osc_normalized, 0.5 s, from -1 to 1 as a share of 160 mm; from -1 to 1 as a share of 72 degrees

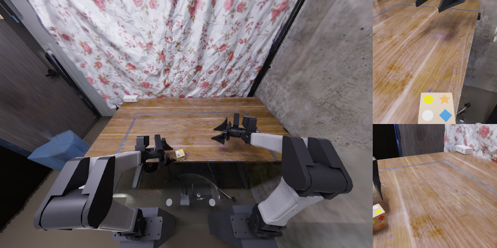R 416 -140 122, 37 91 -18, 93 -38 -1, 74. L 316 122 54, 30 -89 -36, -95 -31 -1, 74. Camera 11 36 644, 69 0 -72, -2 -100 -1

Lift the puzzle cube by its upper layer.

[0.000, 0.000, 0.000, 0.000, 0.000, 0.000, -1.00, 0.055, -0.155, -0.019, -0.001, -0.004, -0.002, -1.00]
